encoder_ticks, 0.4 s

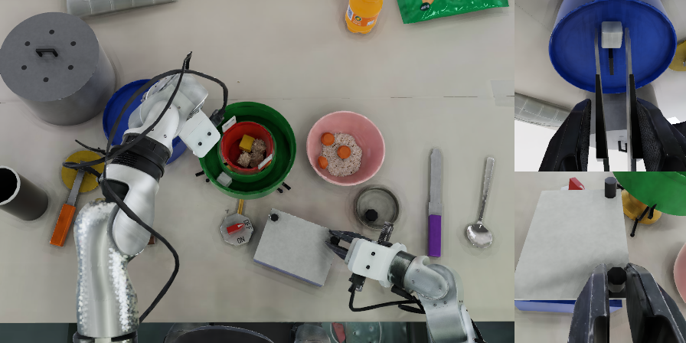R joints -5 -55 7 -11 23 -4 52, 250 -123 76, 37 81 -45, 92 -25 31, 12. L joints -114 29 -135 61 -26 -17 -71, 410 174 140, 24 38 -89, -84 55 1, 27. Camera 93 -16 923, 29 3 -96, 10 -99 0
1988,1422,2131,1924,2313,2006,2644,12,750,2380,509,2745,1752,1854,1244,27

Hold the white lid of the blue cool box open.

1856,1448,2201,2069,2393,2128,2762,0,750,2380,509,2745,1752,1854,1244,27
